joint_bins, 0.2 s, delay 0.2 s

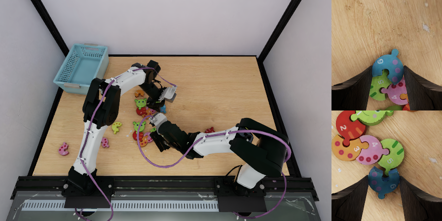R joints 62 97 37 19 11 12, 209 21 31, 53 55 -64, 71 -70 -2, 49. L joints -28 137 109 -58 39 84, 379 16 30, -24 -58 -78, -92 39 -1, 50. Camera -119 -3 849, 50 0 -86, 0 -100 0

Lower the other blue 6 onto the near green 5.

128 128 128 128 128 128 104 128 128 128 128 128 128 107
